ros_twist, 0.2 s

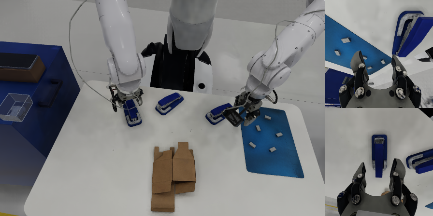R 435 -239 78, -22 -10 -97, -41 91 0, 67. L 455 204 68, 0 0 -100, -79 -61 0, 67. Camera 926 -90 729, -59 -2 -81, -7 100 3

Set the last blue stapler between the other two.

right_twist: {linear: {x: 0.000, y: 0.007, z: -0.082}, angular: {x: 0.00, y: 0.00, z: 0.00}}
right_gripper: {position: 0.067}
left_twist: {linear: {x: 0.000, y: 0.000, z: 0.000}, angular: {x: 0.00, y: 0.00, z: 0.00}}
left_gripper: {position: 0.067}
